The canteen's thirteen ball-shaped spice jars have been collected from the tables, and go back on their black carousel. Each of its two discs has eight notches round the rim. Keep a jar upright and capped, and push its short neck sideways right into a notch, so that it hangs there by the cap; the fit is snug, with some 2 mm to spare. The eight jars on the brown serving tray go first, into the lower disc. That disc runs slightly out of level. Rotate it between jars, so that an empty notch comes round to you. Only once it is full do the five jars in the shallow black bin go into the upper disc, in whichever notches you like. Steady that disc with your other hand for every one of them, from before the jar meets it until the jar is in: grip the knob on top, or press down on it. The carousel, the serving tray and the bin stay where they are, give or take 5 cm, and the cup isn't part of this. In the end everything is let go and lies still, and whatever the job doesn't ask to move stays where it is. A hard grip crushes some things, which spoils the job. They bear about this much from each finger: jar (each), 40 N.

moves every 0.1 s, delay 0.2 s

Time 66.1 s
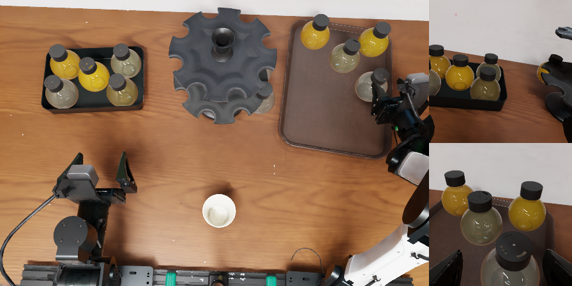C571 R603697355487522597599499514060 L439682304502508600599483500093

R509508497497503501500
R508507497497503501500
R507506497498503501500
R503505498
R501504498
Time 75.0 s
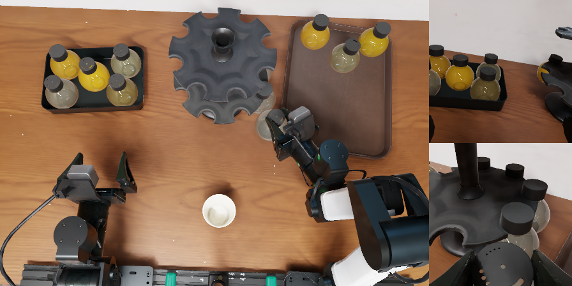C571 R532699333450517585586498551041 L439682304502508600599483500093

R488512495496501500500
R486510497497500501500
R488507499
R490502502500500501500
R492501502
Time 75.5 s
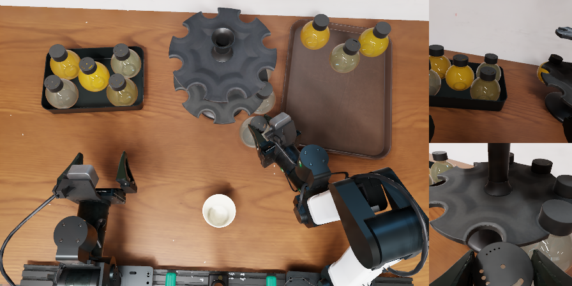C571 R524702330447519583584499554041 L439682304502508600599483500093

R493501502
R493502501499500501500
R493502501
R493503501499500501500
R496503500
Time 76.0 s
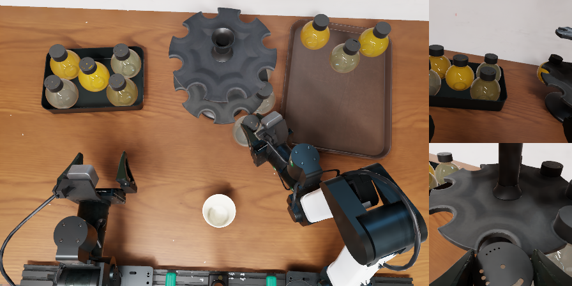C571 R519703331446519582583498555041 L439682304502508600599483500093

R499503500
R501502500
R501502500
R501502500
R501502500
R501502500
hold
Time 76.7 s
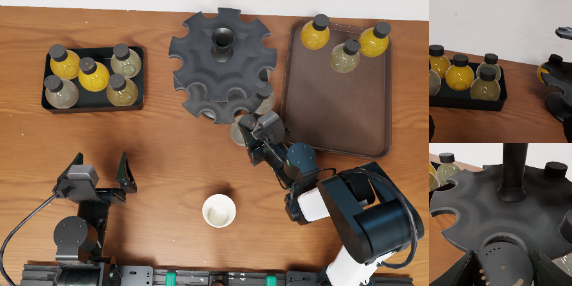C571 R517703331446519582583499556041 L439682304502508600599483500093

hold
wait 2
R498500503
R496500506501501501500
R495499509
R494500509
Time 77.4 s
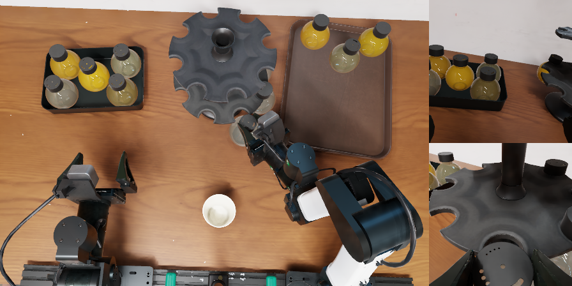C571 R517703332446519582583500555041 L439682304502508600599483500093

R495499509
R495500508501500500500
R496501506
R495501507
R495500507
